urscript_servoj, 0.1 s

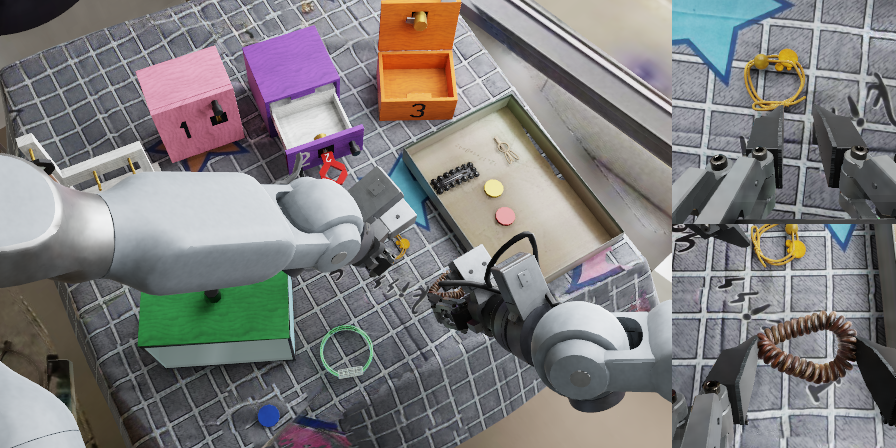R joints -2 27 -74 127 92 -13 49, 387 -142 63, 54 21 -81, 34 -94 -1, 59. L joints 146 75 -80 -95 -103 25 -11, 457 -66 53, 18 -36 -91, -90 -44 0, 21. Camera 109 68 987, 40 -7 -92, -17 -99 0
servoj([-0.0406, 0.4724, -1.2949, 2.2092, 1.6002, -0.2269, 0.8494]) # right
rq_move(102) # right
servoj([2.5431, 1.3041, -1.3937, -1.6530, -1.8012, 0.4343, -0.1894]) # left
rq_move(199) # left

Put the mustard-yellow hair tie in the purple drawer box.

servoj([-0.0043, 0.3902, -1.2682, 2.1517, 1.5934, -0.2200, 0.7371]) # right
rq_move(118) # right
servoj([2.5952, 1.3687, -1.3859, -1.5628, -1.7636, 0.4208, -0.1461]) # left
rq_move(206) # left
